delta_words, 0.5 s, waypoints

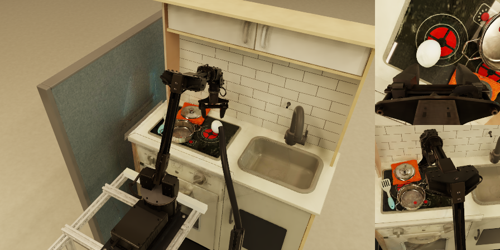R 86 741 953, 0 100 0, -100 0 -1, 49. Camera 809, 0 64 77, 100 0 0

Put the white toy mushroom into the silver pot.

R right 17 down 4 near 18 cw 1
